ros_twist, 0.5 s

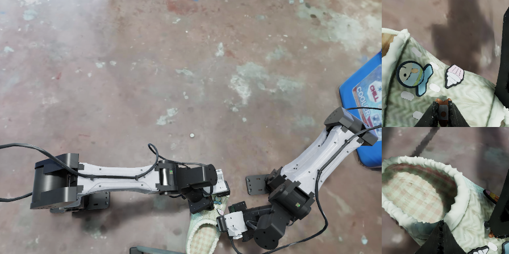R -119 -117 108, -10 75 -66, 99 15 2, 0. L -62 -94 90, -42 -52 -74, -85 -7 53, 11. Camera -81 5 883, 35 -7 -93, -9 -100 4

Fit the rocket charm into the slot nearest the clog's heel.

right_twist: {linear: {x: -0.001, y: 0.002, z: 0.007}, angular: {x: 0.02, y: 0.01, z: 0.00}}
right_gripper: {position: 0.000}
left_twist: {linear: {x: -0.002, y: -0.001, z: -0.002}, angular: {x: 0.01, y: 0.01, z: 0.01}}
left_gripper: {position: 0.000}
